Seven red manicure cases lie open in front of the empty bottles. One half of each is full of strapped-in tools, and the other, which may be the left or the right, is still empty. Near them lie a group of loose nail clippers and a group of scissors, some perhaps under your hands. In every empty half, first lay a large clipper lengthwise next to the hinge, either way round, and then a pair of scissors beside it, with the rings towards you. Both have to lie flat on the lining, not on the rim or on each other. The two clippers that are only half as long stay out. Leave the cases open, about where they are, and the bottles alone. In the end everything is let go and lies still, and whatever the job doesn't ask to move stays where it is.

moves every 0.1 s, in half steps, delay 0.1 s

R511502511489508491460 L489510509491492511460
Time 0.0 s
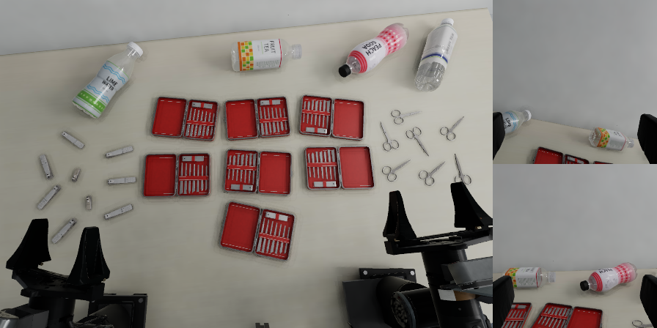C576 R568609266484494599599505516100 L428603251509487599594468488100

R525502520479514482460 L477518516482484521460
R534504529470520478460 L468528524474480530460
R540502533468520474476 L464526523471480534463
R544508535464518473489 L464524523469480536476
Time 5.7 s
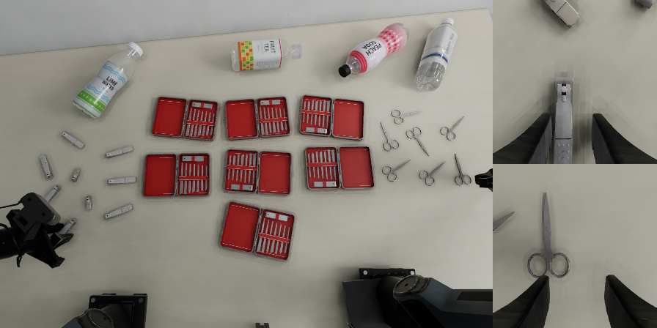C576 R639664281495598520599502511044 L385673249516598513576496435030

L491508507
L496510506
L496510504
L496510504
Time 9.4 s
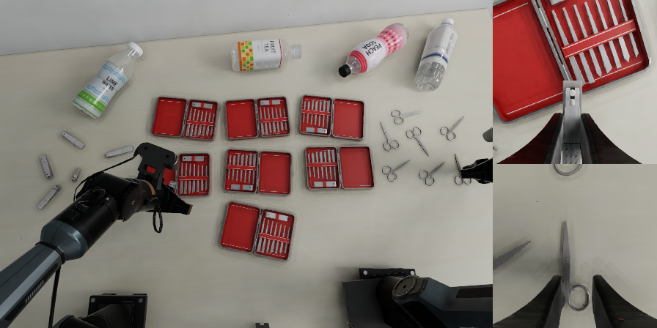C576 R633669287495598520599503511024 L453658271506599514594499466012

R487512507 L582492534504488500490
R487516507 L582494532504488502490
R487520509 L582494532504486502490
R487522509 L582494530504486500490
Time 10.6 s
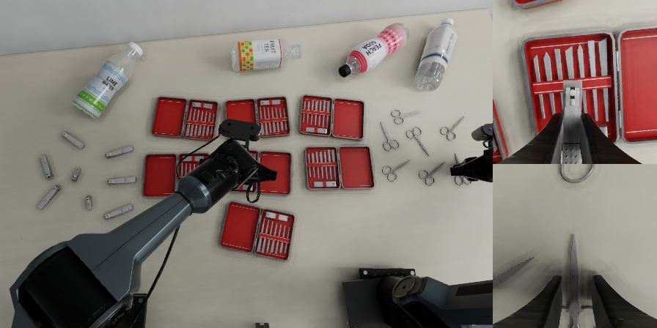C576 R631673289495598520599503510024 L495662285502599515599501485012

R494510500 L555498522506490500490
R494510500 L545498519506492500490
R494510500 L535494517506494500490
R494510500 L529492516504496500490
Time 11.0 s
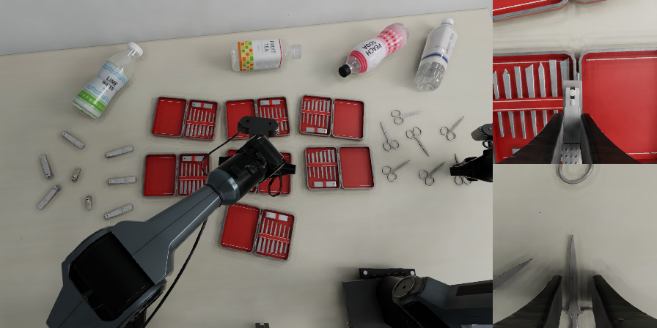C576 R631674289495598520599503510024 L503664287500599516599502490012

R494510500 L517488511
R494512498 L511492509
R494512500 L508498505
R494512498 L510502505
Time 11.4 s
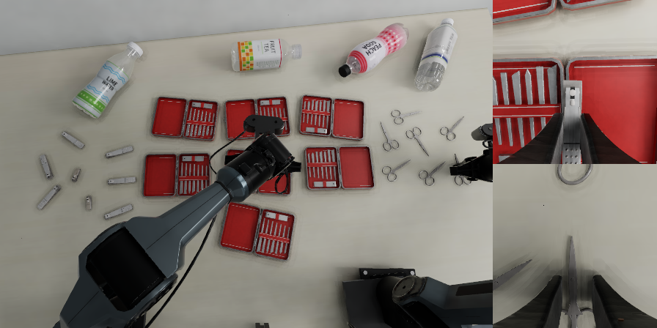C576 R631674289496598521599502510024 L504665288499599515600502491012

R492512497 L510502505506500498490
R492514495 L510504505506500498490
R492514495 L510498507506500498490
R492514495 L510496507506500496490
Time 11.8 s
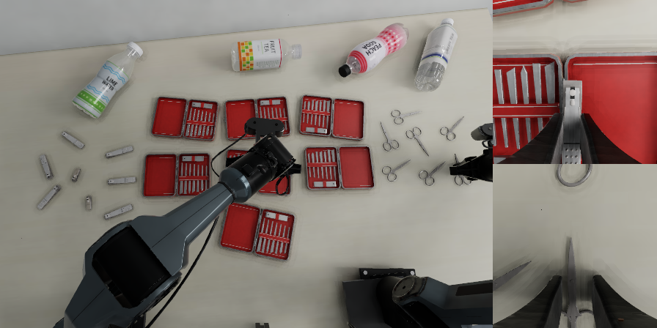C576 R632674289496598521599502510024 L504668287498599514600503491012

R492514495 L507492509506500496490
R492514495 L507488509508500497490
R492514495 L505488508506500496490
R492514495 L506490506506500498490
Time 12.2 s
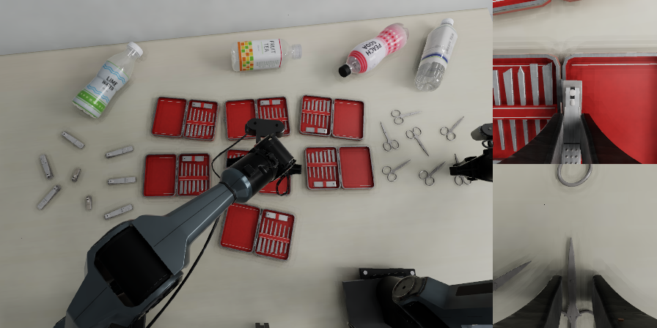C576 R632674289496598521599502510024 L505668287498599515600503491012

R492514495 L506490506
R492514495 L504490504
R492514495 L504492504
R492514495 L502492502
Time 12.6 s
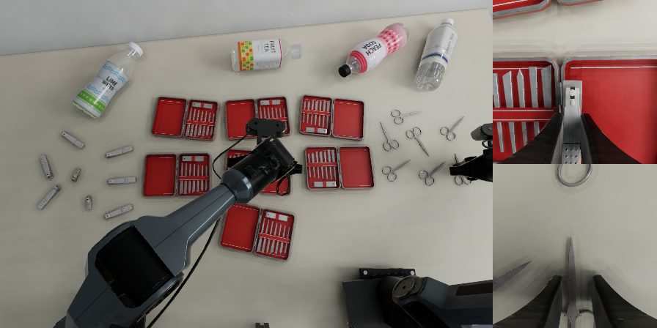C576 R632674289496598521599502510024 L505668287498599516600503491012

R492514495 L502492502
R492514495 L502494502
R492514495
R492514495
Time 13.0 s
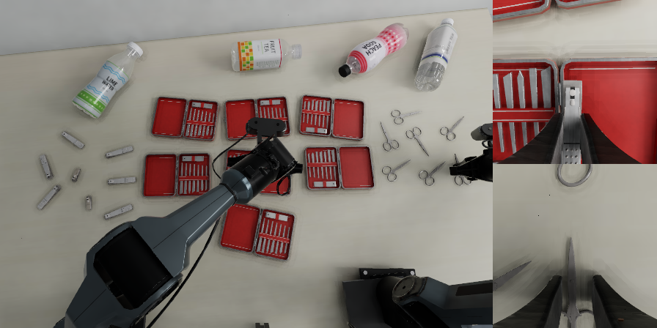C576 R632674289496598521599502510024 L505667288499599517600503491012

R492514495
R492514495 L516510501500496498490
R492512495 L530522502500494500490
R492512495 L528530500
R492512495 L512538497
R492512495 L498532494
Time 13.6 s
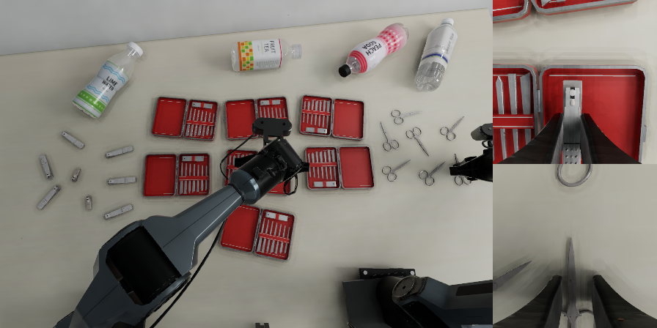C576 R632674289496598521599502510024 L510669288500598518600502493012

R492512495 L496524500
R492510495 L498518500
R492510495 L496516500
R492510495 L496514500
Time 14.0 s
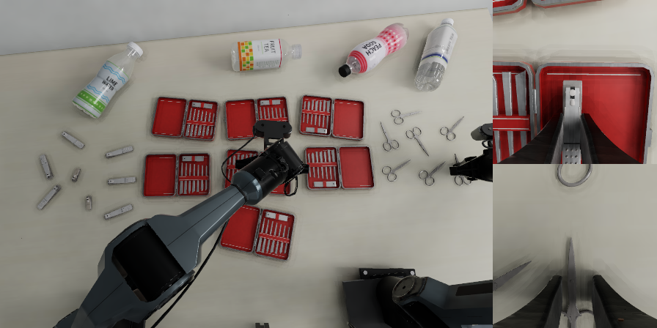C576 R632674289496598521599502510024 L509671288499598518600502494012

R492510495 L496514500
R492510495 L496514500
R492510495 L496512500
R492510495500498502482 L498508500500498500514
R492508495500498502482 L498504500500498500507
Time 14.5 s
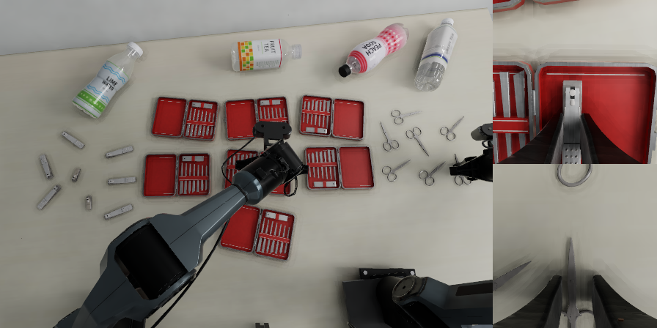C576 R631674289496598521599502510014 L509672288499598517600502494014

R494510494498498502492 L498504500
R495508492 L496504498
R494508494 L496504498
R494508494
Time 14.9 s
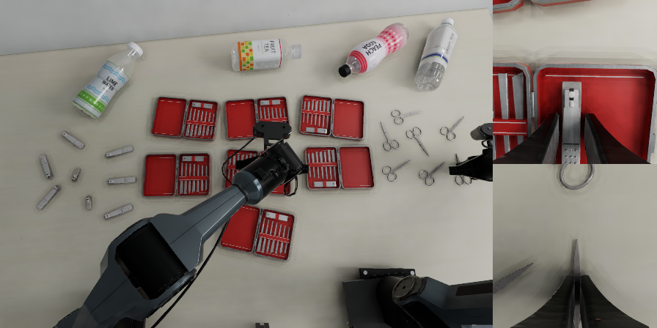C576 R631674290495597522599502511005 L509672288499598518600502494019

R495508492498498502507
R495492492 L498484500
R495476492 L498466500
R471460492498502502490 L478456500500510500500
R448444494 L460446505500520496500
R440440496498504498496 L451446507500526494500
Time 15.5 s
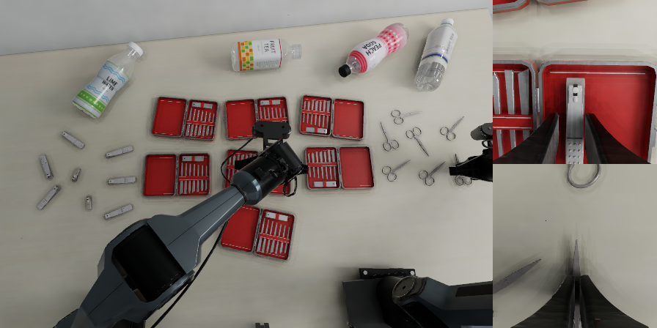C576 R628670289495598521599503510005 L507668288498598518599503490019

R430448497498504498496 L439458510500528494509
R424458495500506498496 L439466508501528492509
R424464495 L441472506501528492505
R422468494500506500496 L439474508501528492500
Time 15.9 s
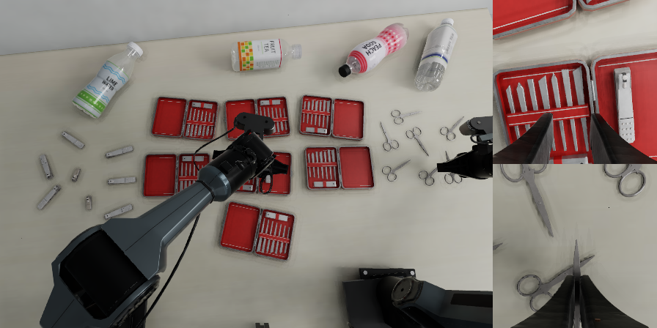C576 R615664288495598520600503508005 L495664289503599516597501476028

R420472496 L437476508501528492500
R422474496 L441480508503526492500
R420478496500506498496 L439482508503526490500
R420478498502506496496 L437482510505526490500
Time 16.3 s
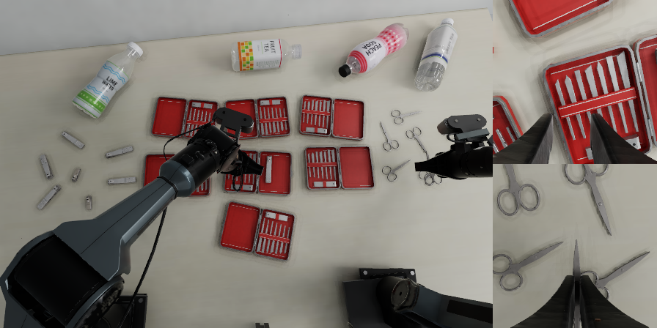C576 R603662288495598519600504507005 L485662290507599514593499464028

R426480501502506496496 L441482510505526490500
R426480501504506496496 L439484510505526490500
R424482503504506496495 L437484510505526492500
R426482503504506498495 L439486510505524492500
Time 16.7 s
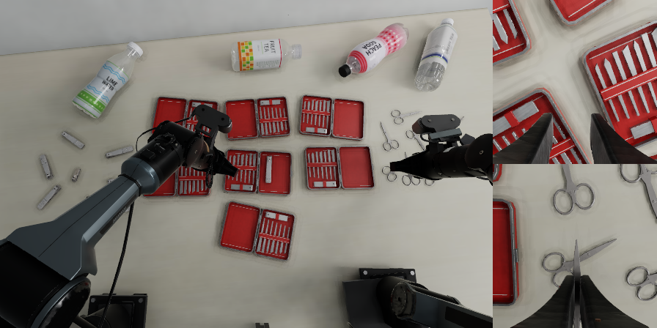C576 R587660287496598518600503505005 L472661291513598513587495450028

R424484503504506498495 L437486510505524492500
R422484502506506498495 L437488510507526490500
R424486503506506498495 L439488510507526490500
R423488505506508498495 L439490512507526490500
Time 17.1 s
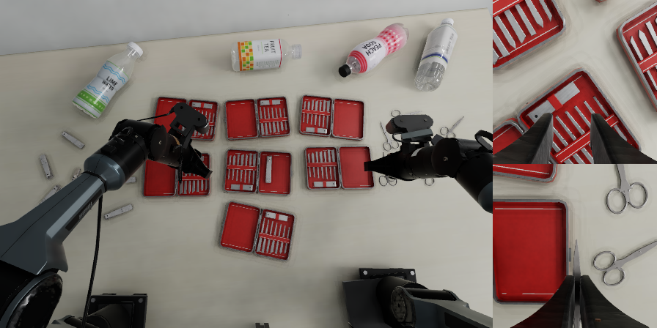C576 R573659286496598518600503503005 L460661292518598511579492439028

R421488504506508498495 L437490511509526493500
R423488505506506498495 L439490510507524492500
R421490506504506498495 L437490508507524492500
R419490508504506498495 L435492505507526492500
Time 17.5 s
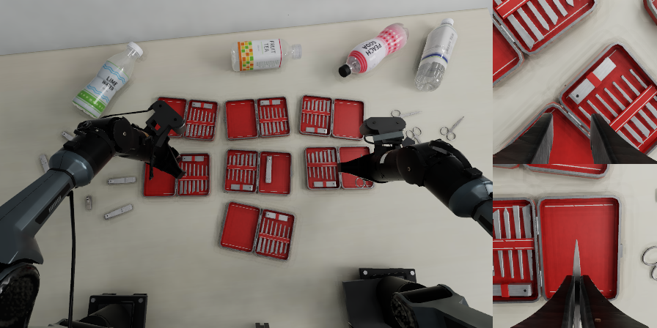C576 R560659285498598519600502500005 L449661295523597513571492430028

R421492510504506498495 L438494504505524492500
R421494506504508498495 L438496502505526492500
R419496504504508498495 L438498502505526490500
R421496504502506498495 L442500502505526490500
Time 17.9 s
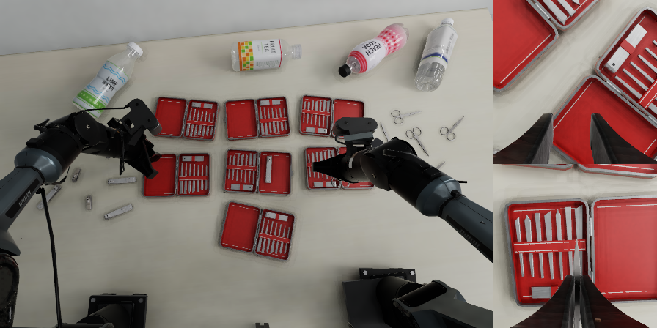C576 R546660285499598520600502497005 L437661295527595513561493421028

R421496506502506498495 L439502506505526490500
R419498506502506498495 L437500510507526490500
R421498504504506500495 L441500510507526490500
R419502504504506500495 L441502510507526490500
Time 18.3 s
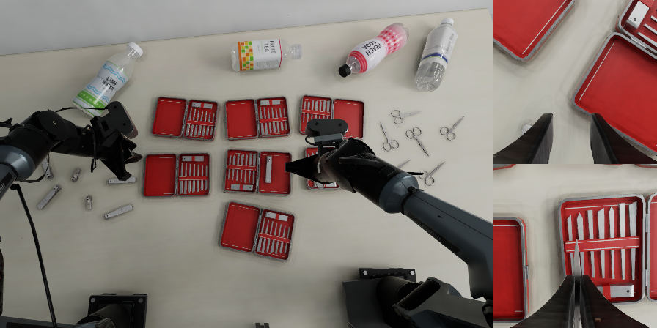C576 R533661285499598520600501495005 L425662296532594511550493414028

R423506505502506500495 L443502510507526490500
R429506505502506498495 L449502508507524490500
R449502506 L463498507507518490500
R471502506 L471500506505516492500
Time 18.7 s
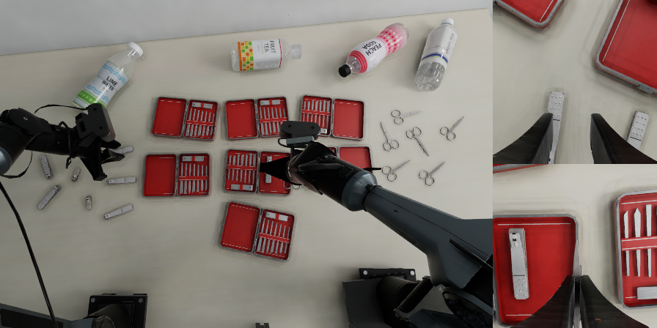C576 R521664285500598520600502493005 L414664297536593510540495408028

R490502505 L475500506505516492500
R496502506 L479500507505514492500
R495500508 L484500505505512492500
R496500506 L486498505505510492500
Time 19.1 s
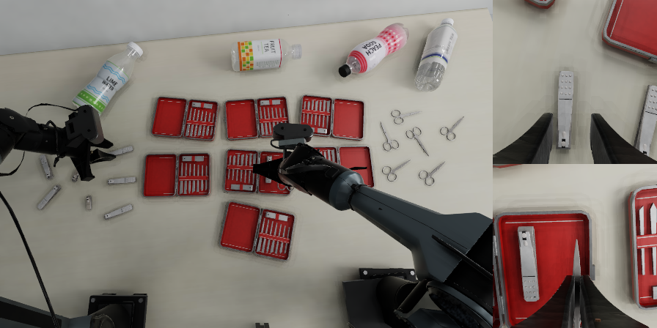C576 R520666284501598519600500492005 L410665297538592510533496406028

R495500508 L490496505505510492500
R493498508 L491496507503508492500
R495498508 L491496507503508492500
R493498508 L494496506503508492500
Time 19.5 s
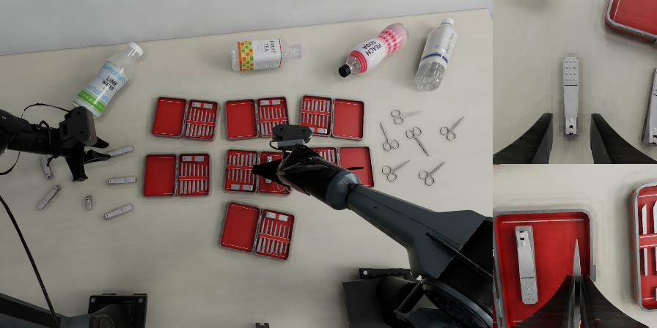C576 R519667284501598519600500492005 L407666298540591509529497404028

R495496508 L498494504502506494500
R497496508 L504492504502504494500
R497494508 L506492504502502494500
R497492508 L508490505502502494500
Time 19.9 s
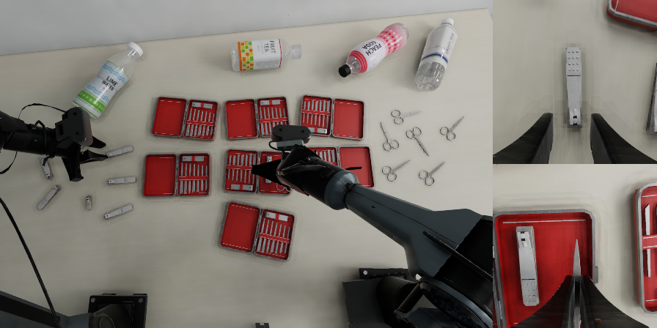C576 R519667284501598519600500492005 L405667298540591509528497404028

R498492506 L508490505502502494500
R498492506 L508492505500502494500
R498492506 L508492505
R498494506 L506496502
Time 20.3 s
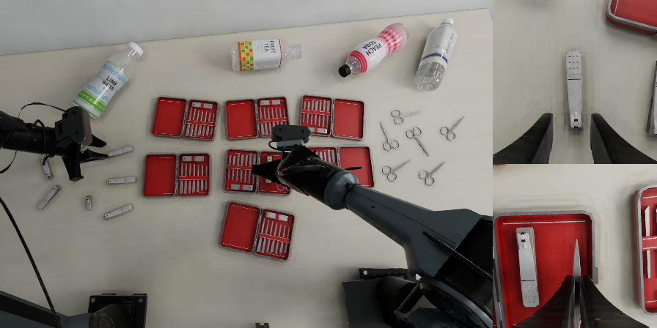C576 R519667285502598520600500492005 L406666299542590509527497404028

R498494504
R498494504
R498494504
R498496502
R498496502
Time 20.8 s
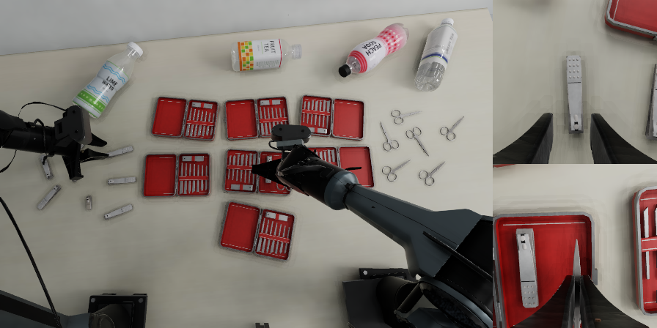C576 R519667285502598520600500492005 L406665299543590509527497404028

R498498502
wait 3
R490510499500498500495 L522518504500494500500
R480522501500496500495 L545536509500490500500
R480522501 L545536509500490502500
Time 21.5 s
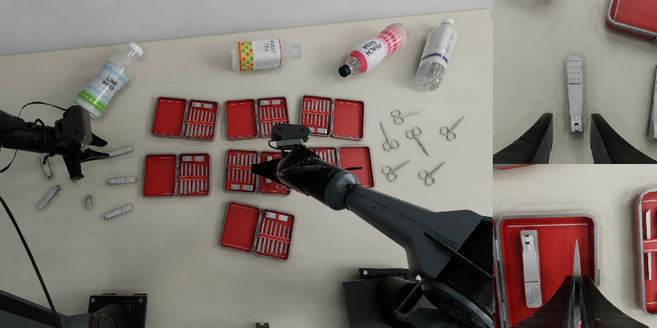C576 R518667285500598521600501493005 L408667299543590510528498404028

R490526497 L536534507500492502500
R498526496 L520530503
R502524498 L508526501
R504524496 L504522498
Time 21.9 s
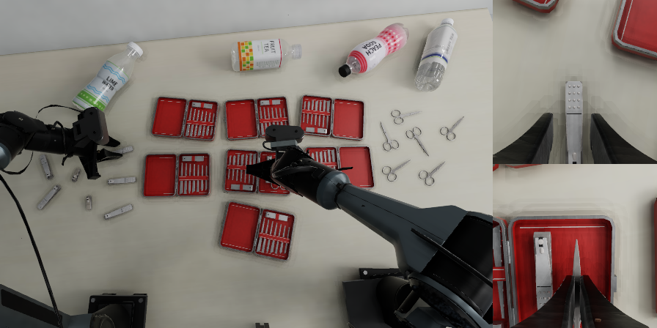C576 R516669286500598522600502494005 L413671300542590511530498405028

R504520494 L504518498
R507518492 L504514498
R509516493 L504512498
R509516493 L504510496
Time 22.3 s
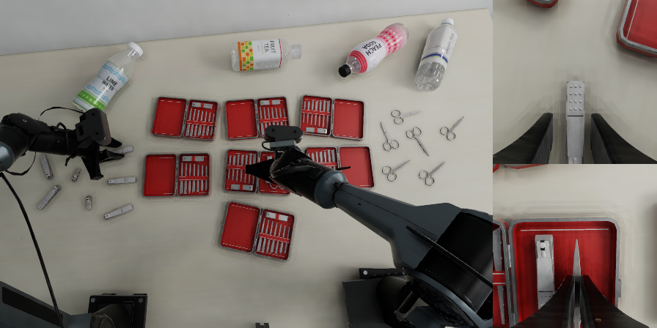C576 R515670286499597522600502494005 L413672300542590511531497405028

R509516491 L504510496
R509516491 L504510496
R509512493 L504510496500500500481
R506508494 L502510496500500502481
